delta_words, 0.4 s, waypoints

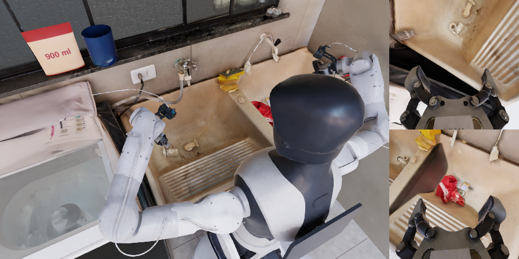R 575 847 1045, -68 58 44, 56 2 83, 126. L -156 870 651, 0 90 44, 79 27 -55, 126. Camera 1261, 0 78 62, 100 0 0

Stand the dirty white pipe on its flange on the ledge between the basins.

L left 11 down 111 away 67 tipnear 10 cw 6 tipleft 3
